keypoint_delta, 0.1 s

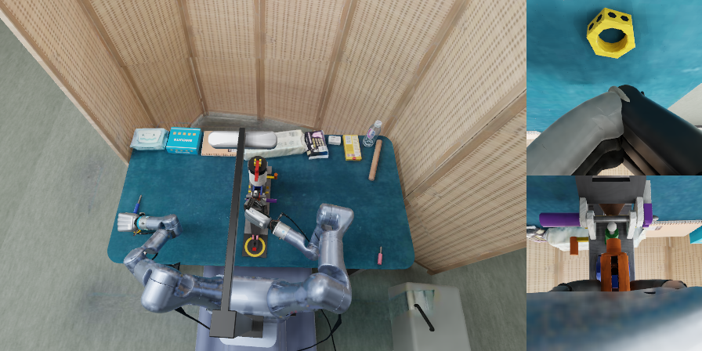R -27 1124 470, 2 41 91, -100 -3 4, 27, tips -9 103 117, -23 122 145, -29 85 92, -45 83 82, -60 78 70. L -588 1282 459, -4 75 66, -100 -2 -3, 29, tips -2 93 115, 16 118 144, 19 65 66, 34 65 59, 50 71 53. Camera 1322, 0 89 46, 100 0 0

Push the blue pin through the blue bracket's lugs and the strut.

R500500500473499501527501499t500500500i500500500l500500500 L494502502505501499496499500t500500499i500500500m500500500l500500500
